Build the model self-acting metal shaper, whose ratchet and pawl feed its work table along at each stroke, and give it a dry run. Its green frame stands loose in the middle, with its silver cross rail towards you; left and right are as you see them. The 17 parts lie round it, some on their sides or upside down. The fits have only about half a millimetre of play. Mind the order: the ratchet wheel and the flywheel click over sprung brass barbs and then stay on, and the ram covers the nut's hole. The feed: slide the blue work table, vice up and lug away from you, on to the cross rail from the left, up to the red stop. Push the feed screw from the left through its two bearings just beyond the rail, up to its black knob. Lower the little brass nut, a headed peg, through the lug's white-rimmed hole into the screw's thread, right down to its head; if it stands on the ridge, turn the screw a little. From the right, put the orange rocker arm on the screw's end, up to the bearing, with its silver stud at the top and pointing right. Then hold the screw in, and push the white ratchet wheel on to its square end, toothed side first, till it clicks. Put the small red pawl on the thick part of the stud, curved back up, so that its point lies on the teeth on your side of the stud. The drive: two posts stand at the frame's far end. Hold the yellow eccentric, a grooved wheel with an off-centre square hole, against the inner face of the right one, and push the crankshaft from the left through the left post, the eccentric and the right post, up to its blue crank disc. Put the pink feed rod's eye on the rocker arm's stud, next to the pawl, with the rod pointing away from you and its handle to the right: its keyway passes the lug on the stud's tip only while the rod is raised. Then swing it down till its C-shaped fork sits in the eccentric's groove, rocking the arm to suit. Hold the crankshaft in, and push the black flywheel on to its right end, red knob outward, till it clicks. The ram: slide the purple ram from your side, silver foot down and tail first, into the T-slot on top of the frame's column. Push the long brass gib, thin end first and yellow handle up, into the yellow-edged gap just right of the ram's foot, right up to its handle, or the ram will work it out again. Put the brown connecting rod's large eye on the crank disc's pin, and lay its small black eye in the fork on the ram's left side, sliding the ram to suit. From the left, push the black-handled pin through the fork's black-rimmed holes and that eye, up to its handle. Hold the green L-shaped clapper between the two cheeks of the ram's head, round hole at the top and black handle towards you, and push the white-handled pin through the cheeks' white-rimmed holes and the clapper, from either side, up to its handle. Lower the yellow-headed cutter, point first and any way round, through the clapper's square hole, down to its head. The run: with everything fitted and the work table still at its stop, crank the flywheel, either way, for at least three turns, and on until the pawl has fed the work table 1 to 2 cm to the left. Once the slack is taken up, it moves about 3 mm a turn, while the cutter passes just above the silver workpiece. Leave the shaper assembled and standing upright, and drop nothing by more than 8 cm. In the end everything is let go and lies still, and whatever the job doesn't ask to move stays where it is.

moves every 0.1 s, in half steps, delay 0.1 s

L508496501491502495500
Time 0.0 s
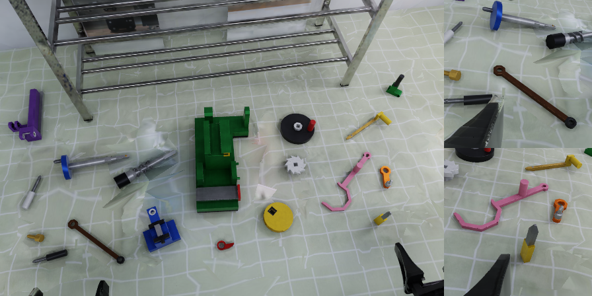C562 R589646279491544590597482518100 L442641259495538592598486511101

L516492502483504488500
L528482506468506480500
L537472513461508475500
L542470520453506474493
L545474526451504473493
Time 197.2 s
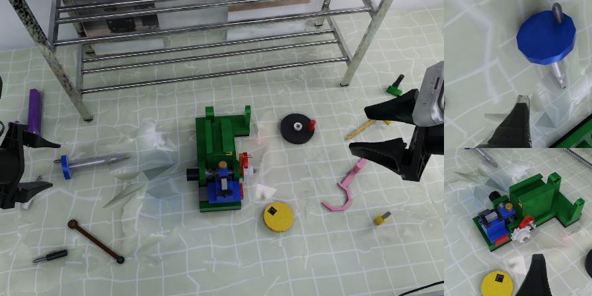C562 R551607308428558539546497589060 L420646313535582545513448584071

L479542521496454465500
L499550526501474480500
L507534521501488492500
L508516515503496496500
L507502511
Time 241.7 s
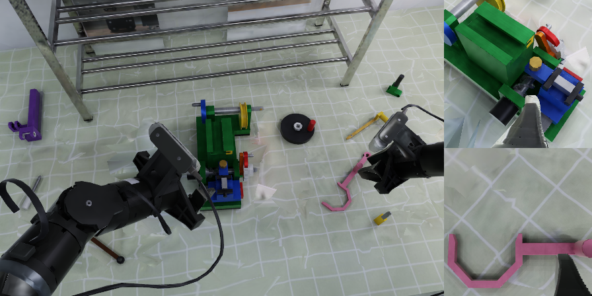C562 R575661319462587532566501575030 L492632302555568549566501425061

R495518507
R497516508
R497516506
R497510506
R497510504
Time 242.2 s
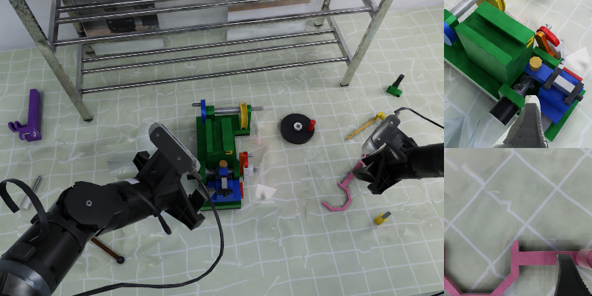C562 R574665320463587533566500575030 L492632302555568549566501425061

R497510504
R499506504
hold
hold
hold
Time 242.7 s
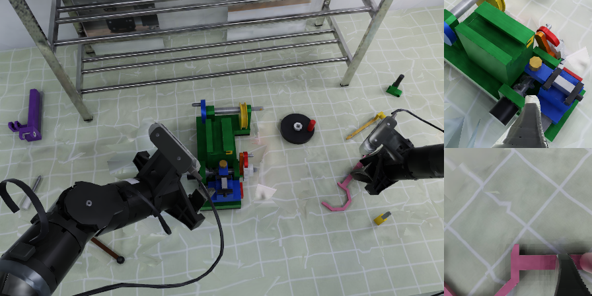C562 R574666321463587533566500575030 L492632302555568549566501425061

R500500502502500500471
R500500502502500500471
R500500500502500500486
R500500500500500500489
R500500500500500500489
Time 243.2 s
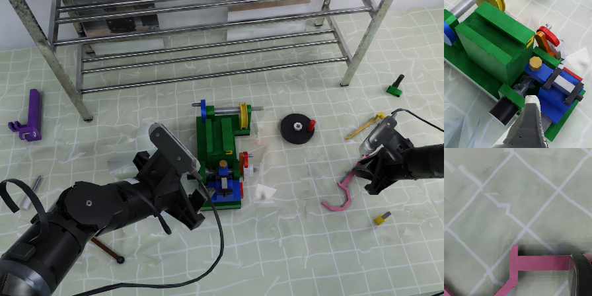C562 R574666321462586534566500575013 L492632302555568549566501425061

R502500500500500500489
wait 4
R498474500500500502490
R496450501
R475432505487520519490
R454424510477538533490
R438440512466550544490
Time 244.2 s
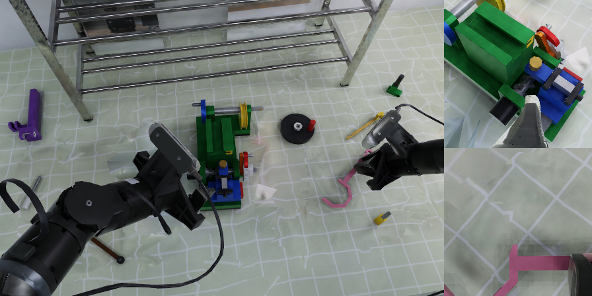C562 R572661321461586532570506571013 L492632302555568549566501425061

R430456511461554549490
R426466512457556551490
R425474514455556553490
R425476516451554552490
R425474516451552552490
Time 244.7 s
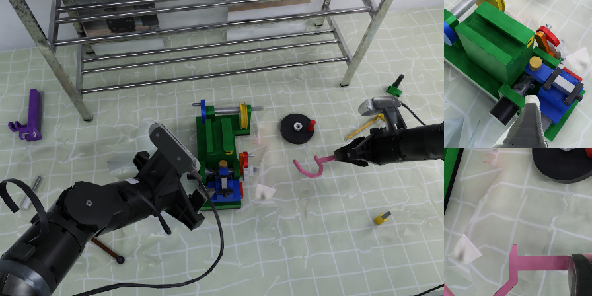C562 R559655324446579527583545533013 L492632302555568549566501425061

R425472516449550552490
R427470517447550552490
R427468517445548551490
R429466519445546551490
R431466519443544551490
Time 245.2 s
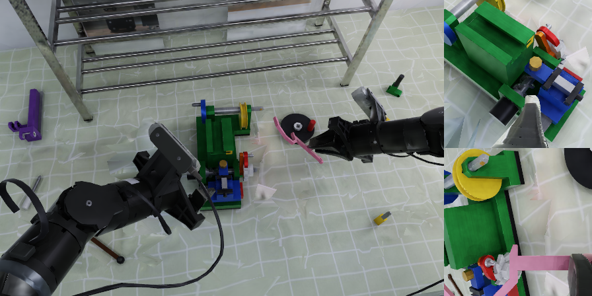C562 R545651327430568524565573482013 L492632302555568549566501425061

R431464519441542551490
R433462517439538551490
R433460517439538551490
R431462517441534549490
R427464517443530547490
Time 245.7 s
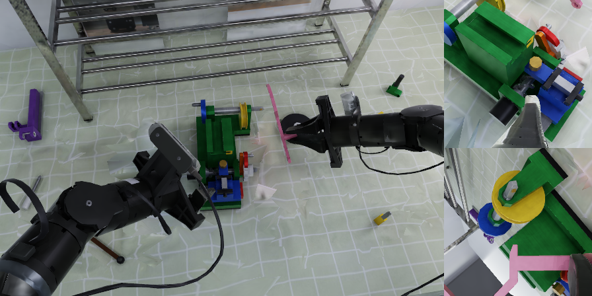C562 R533647331418553522528571435013 L492632302555568549566501425061

R428476511461520535490
R431486503477512523490
R454488500490504513490
R475486503497502508490
R491484507
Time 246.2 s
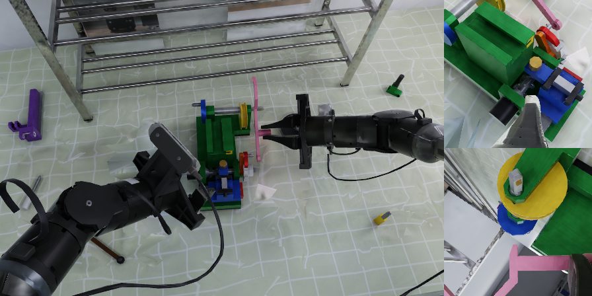C562 R521646332412543521508557418013 L492632302555568549566501425061

R495486507
R497486508
R497486506
R497488506
R498492502
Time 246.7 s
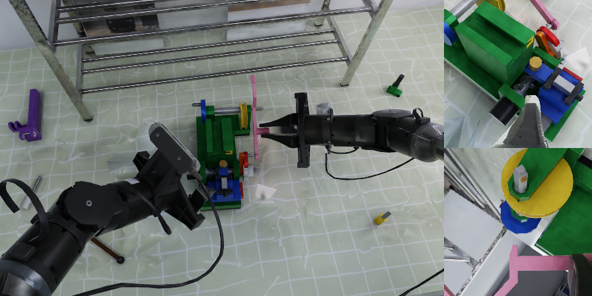C562 R520646333412542522507557418013 L492632302555568549566501425061

R498494500
R498496498
R498496498
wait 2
R500498498
R502498498504498503490
R498500498
